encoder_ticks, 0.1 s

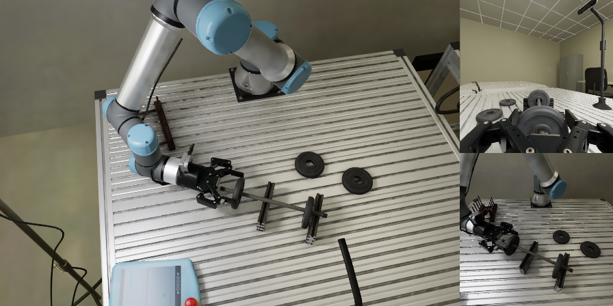R joints 25 -50 103 -52 -36 -1, 463 -173 95, 49 87 0, 87 -49 -1, 85. Camera 997 -316 1126, -53 12 -84, 22 98 0
2328,1474,3224,1460,1642,2037,85

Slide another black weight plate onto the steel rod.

2333,1475,3228,1452,1646,2037,75
